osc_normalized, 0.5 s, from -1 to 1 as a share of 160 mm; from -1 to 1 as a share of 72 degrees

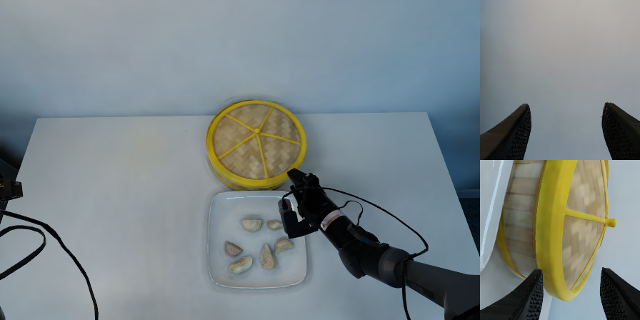R 369 -135 120, 83 38 -41, 35 21 91, 44. L 288 345 457, 93 19 30, 22 -98 -5, 54. Camera 88 -1 773, 46 -1 -89, -4 -100 0

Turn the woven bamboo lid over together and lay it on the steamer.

[-0.082, -0.048, 0.196, 0.004, -0.004, 0.003, 0.12, 0.000, 0.000, 0.000, 0.000, 0.000, 0.000, -0.10]
